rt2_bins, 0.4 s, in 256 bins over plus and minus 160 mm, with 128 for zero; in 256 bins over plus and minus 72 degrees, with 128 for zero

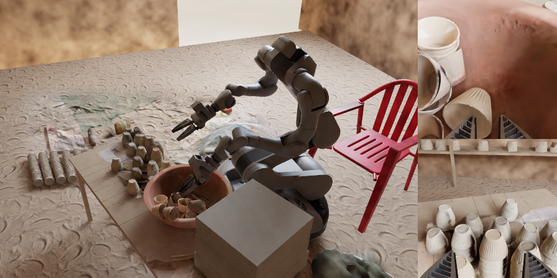R 487 -228 184, 88 4 -47, 5 -100 0, 73. L 557 76 51, 70 -6 -71, -9 -100 -1, 24. Camera 912 1414 1310, -29 -77 -56, -94 35 0

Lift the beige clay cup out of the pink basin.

0 128 128 128 128 128 128 95 136 127 120 128 128 128 214
